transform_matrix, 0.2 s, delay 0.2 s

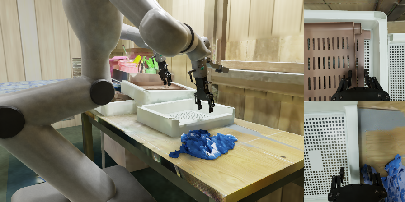R 388 -235 98, 23 1 -97, 6 -100 0, 57. L 441 139 160, 36 11 -93, 8 -99 -8, 30. Camera -290 -981 324, 48 85 -20, 87 -49 -1
right matrix: 0.972 0.057 0.228 0.388 0.056 -0.998 0.011 -0.235 0.228 0.002 -0.974 0.098; gripper: 0.057
left matrix: 0.929 0.079 0.362 0.441 0.042 -0.993 0.108 0.139 0.368 -0.085 -0.926 0.160; gripper: 0.030

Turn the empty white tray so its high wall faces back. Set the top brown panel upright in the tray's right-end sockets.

right matrix: 0.998 0.056 0.018 0.394 0.056 -0.998 0.000 -0.235 0.018 0.001 -1.000 0.061; gripper: 0.056
left matrix: 0.935 0.081 0.345 0.436 0.045 -0.993 0.110 0.145 0.352 -0.087 -0.932 0.129
